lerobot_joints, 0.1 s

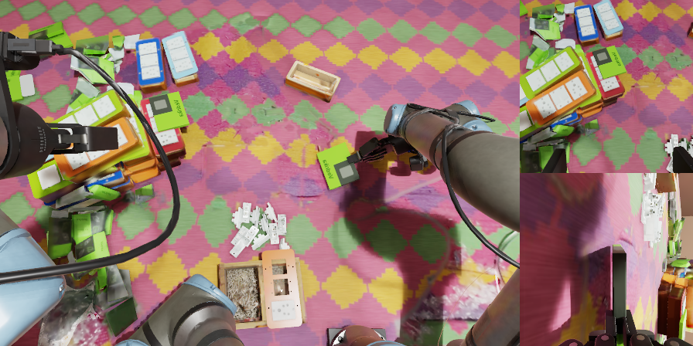R joints -102 -128 -98 -84 143 -228, 508 -259 45, -23 87 -44, -11 43 90, 9. L joints -44 -48 -103 -97 71 41, 329 255 491, 50 2 -87, 2 -100 -2, 87. Camera 117 1 874, 39 1 -92, 1 -100 0
{"right_j1.pos": -102.5, "right_j2.pos": -128.5, "right_j3.pos": -98.4, "right_j4.pos": -83.6, "right_j5.pos": 143.3, "right_j6.pos": -227.5, "right_grip.pos": 10, "left_j1.pos": -43.7, "left_j2.pos": -47.8, "left_j3.pos": -103.2, "left_j4.pos": -96.9, "left_j5.pos": 71.4, "left_j6.pos": 41.4, "left_grip.pos": 100}

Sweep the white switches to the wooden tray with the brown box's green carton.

{"right_j1.pos": -102.5, "right_j2.pos": -128.5, "right_j3.pos": -98.4, "right_j4.pos": -83.6, "right_j5.pos": 143.3, "right_j6.pos": -227.5, "right_grip.pos": 3, "left_j1.pos": -43.7, "left_j2.pos": -47.8, "left_j3.pos": -103.2, "left_j4.pos": -96.9, "left_j5.pos": 71.4, "left_j6.pos": 41.4, "left_grip.pos": 100}
